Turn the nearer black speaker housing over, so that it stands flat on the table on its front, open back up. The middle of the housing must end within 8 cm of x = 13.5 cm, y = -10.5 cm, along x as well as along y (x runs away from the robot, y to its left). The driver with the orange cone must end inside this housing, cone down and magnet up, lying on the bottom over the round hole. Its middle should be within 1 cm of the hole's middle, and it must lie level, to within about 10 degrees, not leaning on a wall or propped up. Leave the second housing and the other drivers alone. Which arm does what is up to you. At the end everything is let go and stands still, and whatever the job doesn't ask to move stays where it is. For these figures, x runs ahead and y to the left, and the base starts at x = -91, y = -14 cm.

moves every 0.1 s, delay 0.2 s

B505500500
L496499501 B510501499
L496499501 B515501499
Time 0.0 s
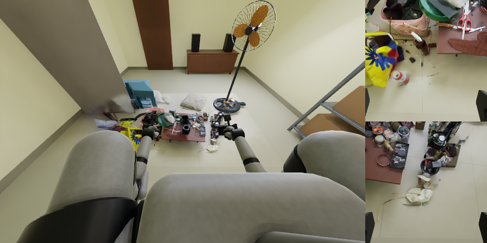C545 R584656382512565575598480501089e575604264 L441656381484565574597524501089e455603265

L497498501 B518502499
L497498501 B519502499
L497498501 B519502499
L498499500 B519502499
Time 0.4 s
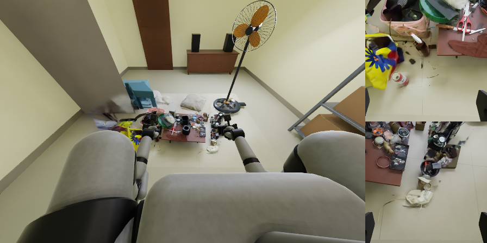C545 R585658382513565575598480500089e575606264 L441657383484565574597524500089e454604265

B519502499
B519503498
B519503498
B519503498
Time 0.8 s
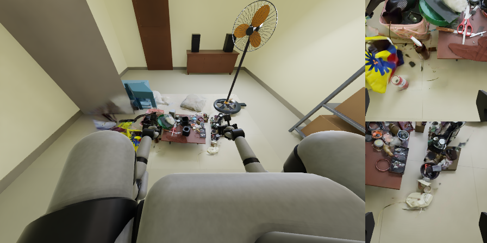C546 R580655383513565575598480501089e570603265 L437655383484565574597524500089e450602266

B519503499
B519502499
B519502499
B519502499
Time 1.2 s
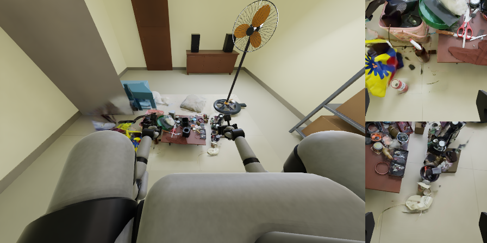C546 R583655384513565575598480500089e573603267 L440655385485565574597524500089e453602268

B519503499
B519503499
B519503498
B519502498
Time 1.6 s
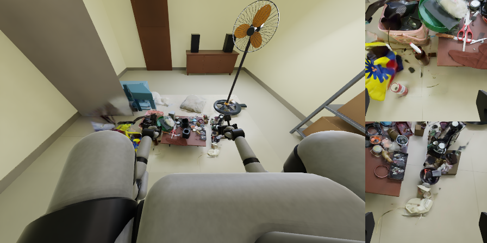C546 R582660381512565575598480501089e573608263 L439660380484565574597524501089e453607263

B519502499
B519502499
B519503499
B519503499
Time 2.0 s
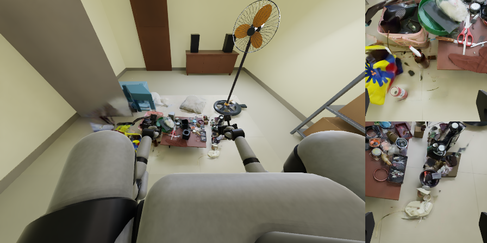C546 R585658386512565575598480501089e576606268 L442658385483565574597524501089e456605268

B519503498
B519502498
B519502499
B519502499
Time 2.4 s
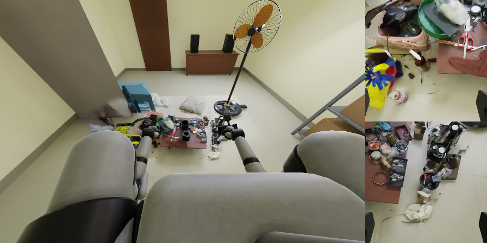C546 R579656385513565575598480500089e568604267 L436656386485565574597524499089e448603269

B519503499
B520503498
B520503498
B520503499
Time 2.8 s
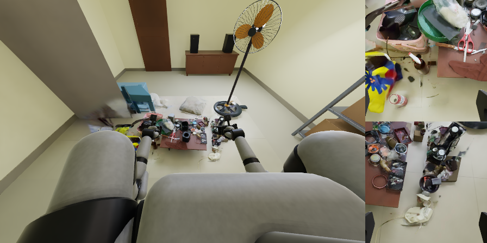C546 R581656389513565575598480501089e571604272 L437656389484565574597524500089e451603272

B519502499
B519502499
B519502498
B519503498
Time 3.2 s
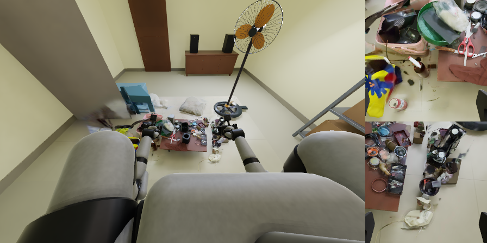C545 R581655386512565575598480501089e572603268 L438655385484565574597524501089e452602268

B519503499
B519503499
B519502499
B519502499
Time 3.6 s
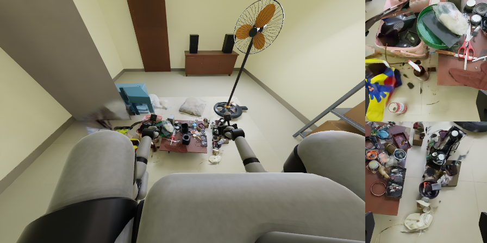C546 R584655385512565575598480502089e576603267 L441654384483565574597524501089e456602267

B519502498
B519503498
B519503499
B519503499
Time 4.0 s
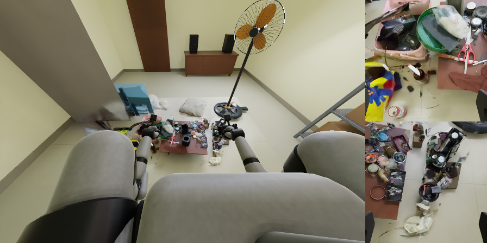C546 R583655385513565575598480500089e573603267 L440655385484565574597524500089e453602268

B519503499
B519502499
B519502498
B519502498
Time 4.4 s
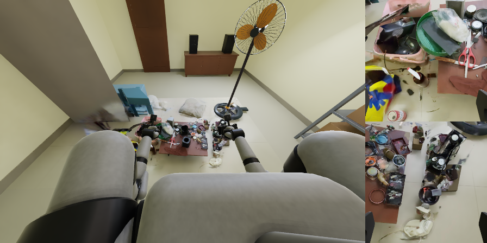C546 R581659385513565575598480500089e571607267 L438658385484565574597524500089e451606268

B519503499
B519503499
B519503499
B519502499
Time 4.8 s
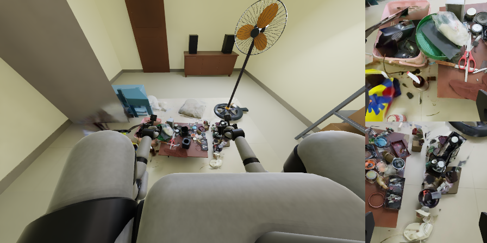C546 R582655386513565575598480501089e573603268 L439655386484565574597524500089e453602268

B519502498
B519502498
B519503499
B519503499
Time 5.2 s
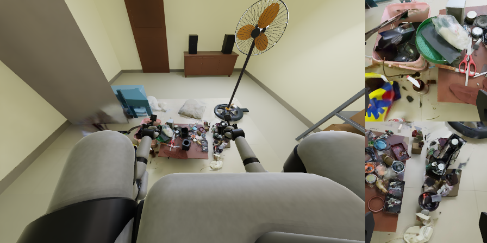C546 R584657384513565575598480500089e573605267 L441657386485565574597524499089e453604269

B519503499
B519503499
B519502498
B519502498
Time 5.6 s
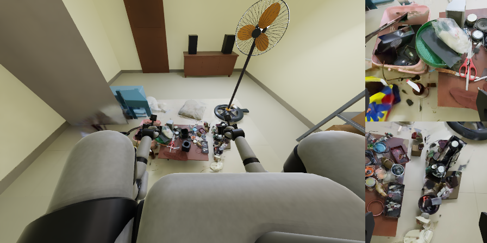C546 R584657386513565575598480501089e574605268 L441657386484565574597524500089e454604269

B519502498
B519503499
B519503499
B519503499
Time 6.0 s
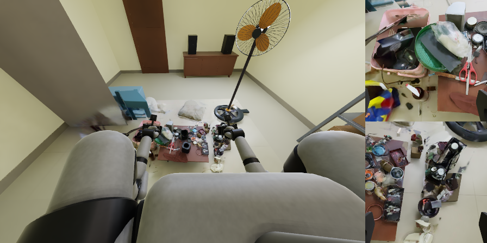C545 R582654389513565575598480501089e572602271 L438654389484565574597524500089e452601272

B519502499
B519502499
B519502498
B519503498
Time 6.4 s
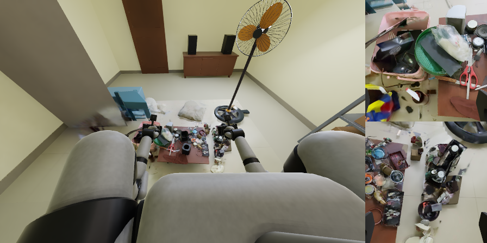C546 R582655382513565575598480501089e573603264 L439655382484565574597524500089e453602265

B519503499
B519503499
B519503499
B520502498
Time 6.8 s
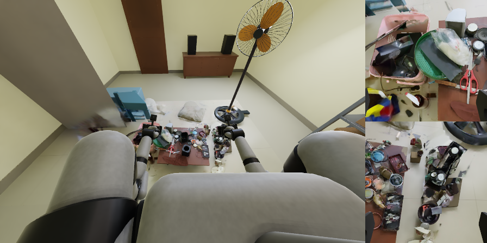C545 R584656386513565575598480501089e575604268 L441656386484565574597524500089e455603268

B520502498
B519502499
B519502499
B519503499
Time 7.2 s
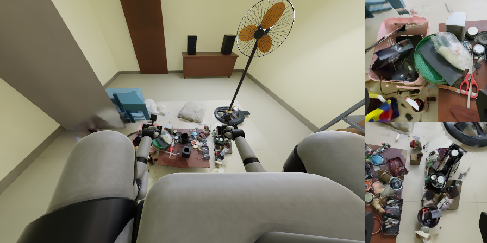C546 R584656388512565575598480501089e575604270 L441655387484565574597524501089e455602270

B519503499
B519503498
B519503498
B519502499
